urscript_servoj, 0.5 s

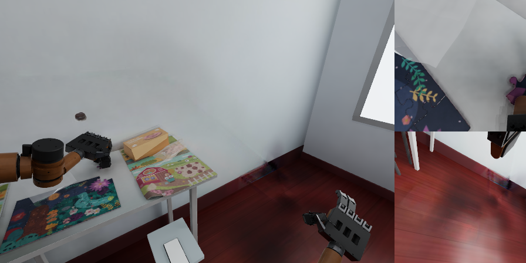R joints 115 -95 57 30 -83 -104 -27, 668 -516 -141, 69 14 -71, -17 99 3, 150, tips -94 -46 167, -184 -206 115, -161 -231 111, -37 -90 42, -19 -109 34. L joints -30 33 -145 94 -10 -52 92, 858 472 9, 10 10 -99, 85 52 14, 29, tips -96 82 141, -92 107 142, -66 124 145, -37 91 42, -18 109 35. Torso joints 299. Base. Camera 83 1 530, 91 1 -42, 1 -100 -1
servoj([2.0024, -1.6628, 1.0018, 0.5222, -1.4422, -1.8153, -0.4704]) # right
rq_move(0) # right
set_thumb([-0.094, -0.046, 0.167]) # right
set_index([-0.184, -0.206, 0.115]) # right
set_middle([-0.161, -0.231, 0.111]) # right
set_ring([-0.037, -0.090, 0.042]) # right
set_little([-0.019, -0.109, 0.034]) # right
servoj([-0.5262, 0.5769, -2.5388, 1.6402, -0.1801, -0.9080, 1.6118]) # left
rq_move(205) # left
set_thumb([-0.096, 0.082, 0.141]) # left
set_index([-0.092, 0.107, 0.142]) # left
set_middle([-0.066, 0.124, 0.145]) # left
set_ring([-0.037, 0.091, 0.042]) # left
set_little([-0.018, 0.109, 0.035]) # left
set_torso([0.299])
set_base([0.000, 0.000, 0.0000])

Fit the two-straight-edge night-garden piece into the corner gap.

set_index([-0.184, -0.206, 0.116]) # right
set_middle([-0.160, -0.231, 0.112]) # right
set_ring([-0.038, -0.091, 0.042]) # right
servoj([-0.5504, 0.6051, -2.5223, 1.7312, -0.1939, -1.0125, 1.5883]) # left
rq_move(206) # left
set_index([-0.092, 0.108, 0.141]) # left
set_middle([-0.065, 0.123, 0.145]) # left
set_ring([-0.038, 0.091, 0.042]) # left
set_little([-0.019, 0.109, 0.034]) # left
set_base([0.000, 0.000, -0.0003])
